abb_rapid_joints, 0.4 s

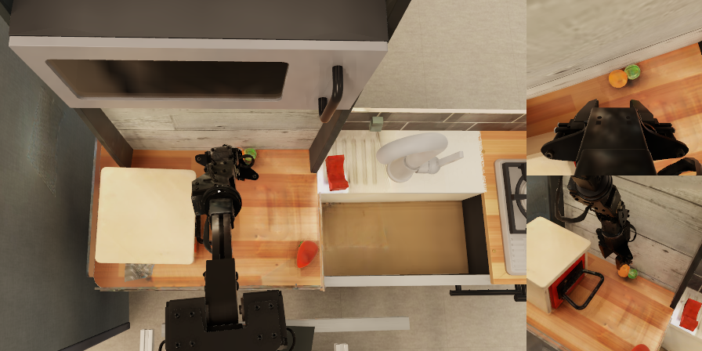R joints 5 18 31 -5 24 26, 332 20 215, 29 -4 -96, -29 -95 -5, 35. Camera 151 0 997, 21 -5 -98, 0 -100 5
MoveAbsJ [5.4,17.9,31.0,-4.5,24.3,26.2], vmax, fine, tool0;
g_MoveTo 35.2;

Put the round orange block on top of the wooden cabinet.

MoveAbsJ [6.4,21.4,29.7,-14.2,22.0,36.5], vmax, fine, tool0;
g_MoveTo 35.6;
